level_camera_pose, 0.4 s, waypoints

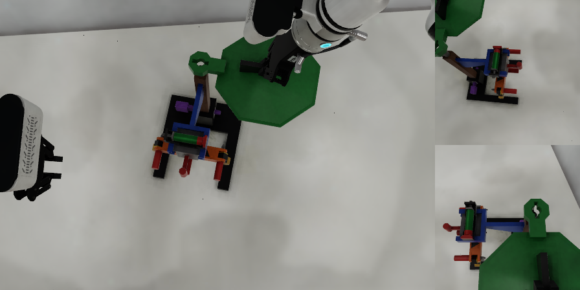R 76 763 357, -32 94 9, 19 -2 98, 8. L -232 734 192, 25 95 21, -8 24 -97, 17. Camera 1038, 0 96 29, 100 0 0
R519691339468594509519498598008 L442683298525595521492524403017

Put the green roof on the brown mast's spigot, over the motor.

R519693339468594508519498598000 L442684298525595521492524403016
